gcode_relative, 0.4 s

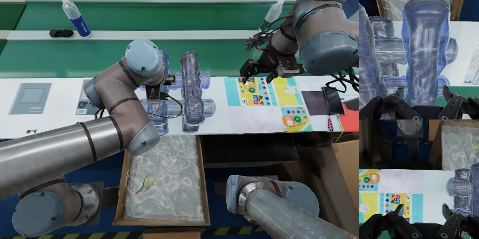R 412 -315 257, 0 0 -100, 0 100 0, 87. L 450 57 189, 39 0 -92, 0 100 0, 88. Camera 76 -8 743, 36 -4 -93, -3 -100 3

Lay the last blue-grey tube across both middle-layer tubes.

T1 G91 G1 X0.0 Y0.0 Z0.0 A0.0 B0.0 C0.0 S87.6
T2 G91 G1 X0.4 Y0.2 Z23.7 A0.0 B0.0 C0.0 S87.5
